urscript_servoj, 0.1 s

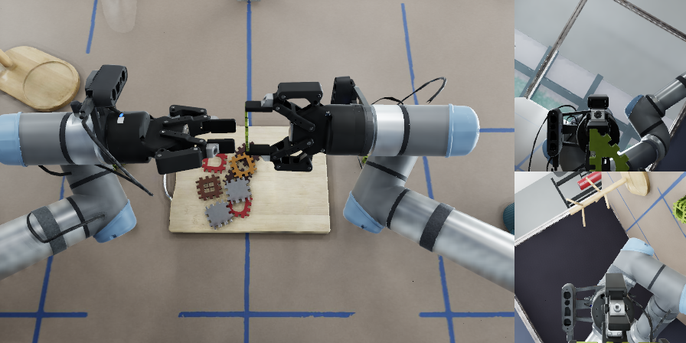R joints 37 -49 62 36 114 146, 453 -10 297, 1 100 1, -50 2 -86, 73. L joints -36 -130 -65 -217 -112 -56, 440 18 302, 1 -100 1, -87 -1 50, 49. Camera 195 -17 815, 35 -1 -94, -1 -100 1
servoj([0.6405, -0.8591, 1.0890, 0.6331, 1.9862, 2.5492]) # right
rq_move(43) # right
servoj([-0.6267, -2.2726, -1.1336, -3.7898, -1.9524, -0.9754]) # left
rq_move(112) # left

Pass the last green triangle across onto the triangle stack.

rq_move(85) # right
servoj([-0.6160, -2.2996, -1.1224, -3.7694, -1.9418, -0.9617]) # left
rq_move(111) # left
